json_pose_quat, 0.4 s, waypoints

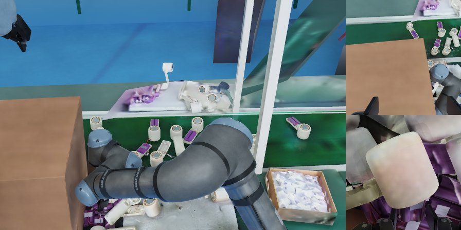R 486 223 49, -6 13 -99, -90 -44 0, 43. L 382 342 733, 46 -1 -89, -2 -100 0, 88. Camera -400 -29 1120, 80 -2 -60, -2 -100 0
{"right": {"position": [0.486, 0.223, 0.049], "rotation": [0.038, -0.847, 0.527, 0.060], "gripper": 0.043}, "left": {"position": [0.382, 0.342, 0.733], "rotation": [0.002, 0.971, -0.009, 0.237], "gripper": 0.088}}

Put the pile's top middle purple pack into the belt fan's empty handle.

{"right": {"position": [0.487, 0.223, 0.042], "rotation": [0.043, -0.848, 0.524, 0.064]}}
